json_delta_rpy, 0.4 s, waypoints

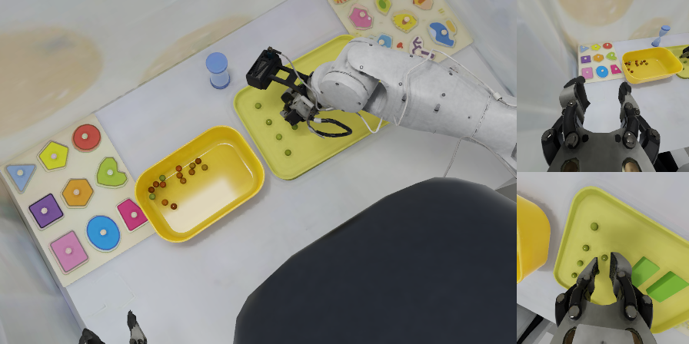R 424 -199 23, 26 30 -92, 44 -88 -16, 20. L 245 260 185, 92 -17 -34, -18 -98 0, 54. Camera 191 24 1025, 16 -10 -98, -55 -84 0

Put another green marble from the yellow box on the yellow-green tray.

{"right": {"position": {"x": -2.3, "y": 38.2, "z": 52.8}, "rotation": {"roll": 3.6, "pitch": 1.5, "yaw": -10.7}}, "left": {"position": {"x": 0.1, "y": 0.0, "z": 0.2}, "rotation": {"roll": 0.0, "pitch": 0.0, "yaw": -0.1}}}
